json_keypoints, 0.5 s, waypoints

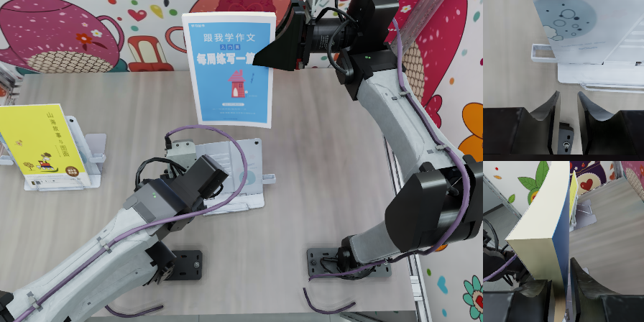R 351 -2 356, 3 100 0, 90 -3 -44, 14. L 146 155 110, 49 12 -86, 14 -99 -6, 20. Camera -23 28 810, 35 0 -94, -2 -100 -1
{"right": {"points": [347.5, -121.5, 355.9, 335.6, -1.2, 363.4, 366.1, -2.0, 348.5]}, "left": {"points": [86.9, 140.4, 213.2, 148.5, 134.9, 108.4, 143.1, 174.2, 110.7]}}

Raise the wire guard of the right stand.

{"right": {"points": [347.4, -121.5, 356.4, 341.5, -1.4, 361.0, 359.6, -1.8, 352.4]}, "left": {"points": [125.8, 218.3, 242.3, 163.6, 194.5, 129.1, 169.9, 233.9, 130.0]}}
